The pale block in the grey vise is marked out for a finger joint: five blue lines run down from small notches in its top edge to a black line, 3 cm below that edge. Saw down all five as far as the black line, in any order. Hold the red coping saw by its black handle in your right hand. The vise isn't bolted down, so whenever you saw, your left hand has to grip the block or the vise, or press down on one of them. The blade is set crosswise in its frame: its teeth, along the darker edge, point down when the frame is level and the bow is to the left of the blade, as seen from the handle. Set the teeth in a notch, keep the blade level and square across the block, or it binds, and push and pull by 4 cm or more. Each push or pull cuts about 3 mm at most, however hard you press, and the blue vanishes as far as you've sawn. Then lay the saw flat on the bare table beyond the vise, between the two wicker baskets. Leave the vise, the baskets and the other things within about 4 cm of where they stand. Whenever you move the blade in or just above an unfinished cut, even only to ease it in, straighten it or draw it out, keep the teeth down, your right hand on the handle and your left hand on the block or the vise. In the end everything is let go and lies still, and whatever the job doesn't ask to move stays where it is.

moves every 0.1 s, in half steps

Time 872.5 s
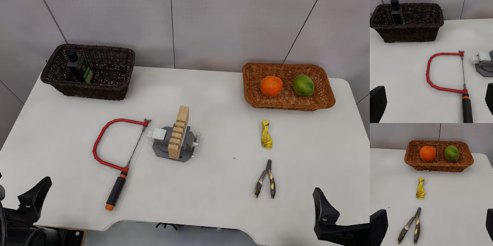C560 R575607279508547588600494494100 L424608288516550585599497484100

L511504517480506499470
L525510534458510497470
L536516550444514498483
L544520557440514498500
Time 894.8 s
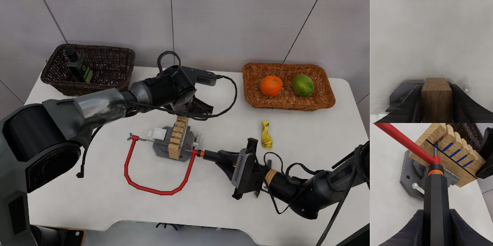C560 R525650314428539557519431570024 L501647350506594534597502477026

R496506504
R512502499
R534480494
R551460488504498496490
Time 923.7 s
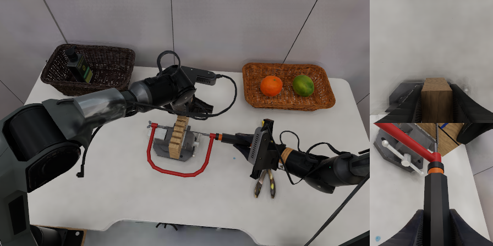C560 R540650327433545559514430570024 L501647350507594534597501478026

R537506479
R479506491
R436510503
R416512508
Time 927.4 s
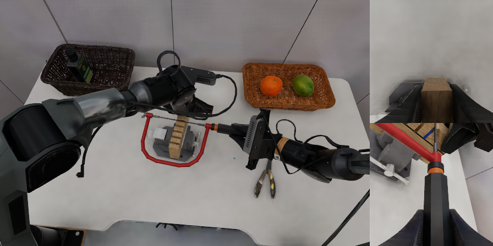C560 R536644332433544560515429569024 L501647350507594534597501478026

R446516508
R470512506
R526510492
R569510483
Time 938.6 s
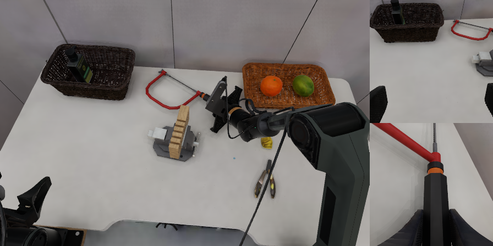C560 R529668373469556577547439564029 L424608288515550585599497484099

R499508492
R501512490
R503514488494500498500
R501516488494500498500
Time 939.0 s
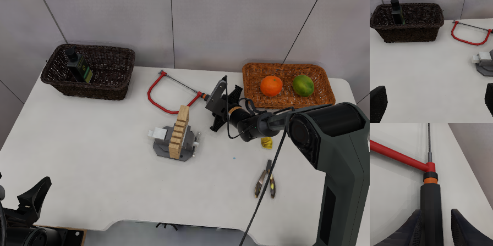C560 R529667373468555578548438563029 L424608288515550585599497484099

R503516488494500498500
R501512488494500498508
R501508490494500498508
R499498492496500498516
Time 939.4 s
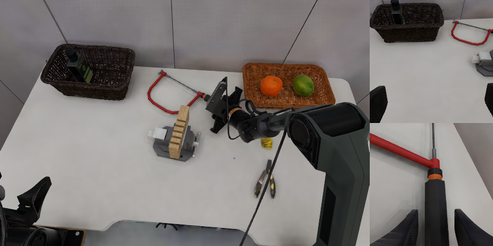C560 R529668372469556577548439564036 L424608288515550585599497484099

R498486494498500498512
R495458486500500500508
R492432478
R504410472502500500526
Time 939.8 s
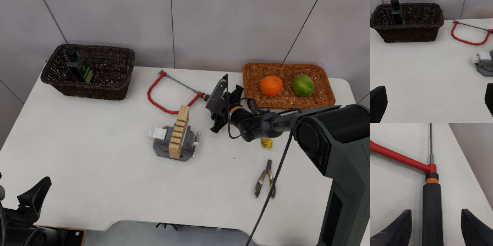C560 R529662369469557576548440564055 L424608288515550585599497484099

R516400469500500498525
R540394465500500498513
R558392464
R570392465
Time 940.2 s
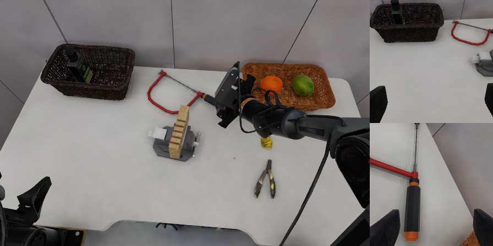C560 R534644364468556577548440564074 L424608288515550585599497484099

R576392465
R552428474
R529466486
R514494495
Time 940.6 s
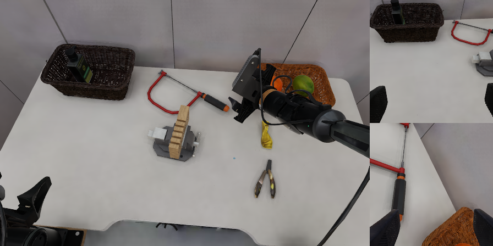C560 R541632361468556576548440564074 L424608288515550585599497484099

R508500497
R506498498
R506498500
R506496500
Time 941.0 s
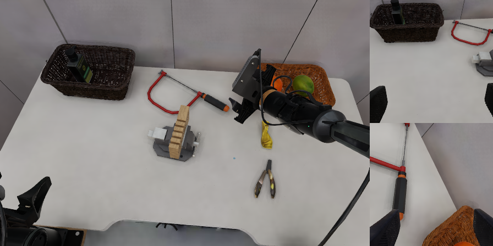C560 R541633361468557576548440564074 L424608288515550585599497484099

R504496500
R502496500
hold
hold
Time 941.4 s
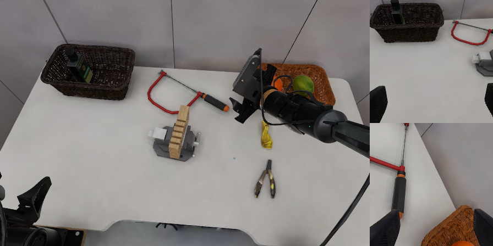C560 R541632361469556576547440564074 L424608288515550585599497484099

hold
hold
hold
hold
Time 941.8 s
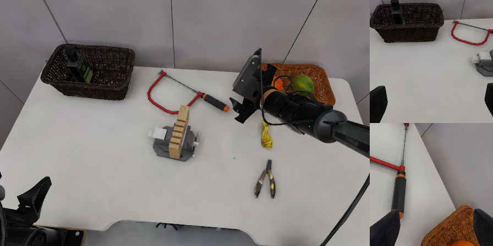C560 R541632361469557576547440564074 L424608288515550585599497484099

hold
hold
hold
hold
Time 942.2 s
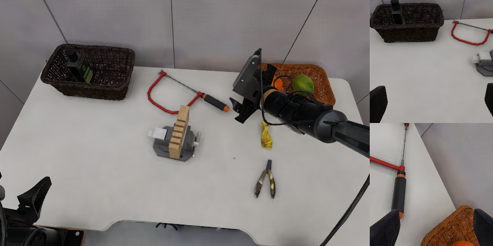C560 R541632361469556576547440564074 L424608288515550585599497484099

hold
hold
hold
hold
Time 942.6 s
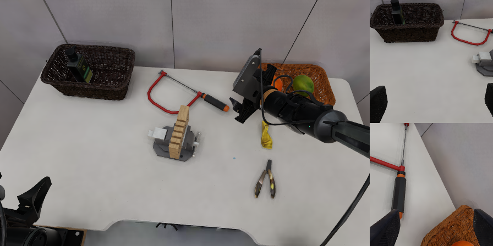C560 R541632361469556576547440564074 L424608288515550585599497484099

done
